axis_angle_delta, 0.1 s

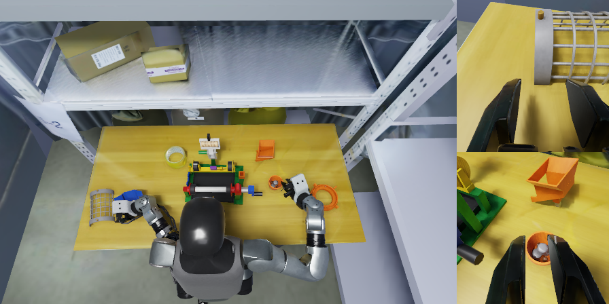R 276 -283 177, 77 39 -51, 44 -90 -3, 17. L 172 405 40, -19 85 -50, 98 22 0, 38. Camera -82 -38 1116, 46 -2 -89, 0 -100 2

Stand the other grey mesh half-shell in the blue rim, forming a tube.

right position: 0.0 0.0 0.0; gripper: 1.7
left position: -0.3 1.5 0.6; rotation: -0.60 -0.77 -0.21 0.4; gripper: 3.8
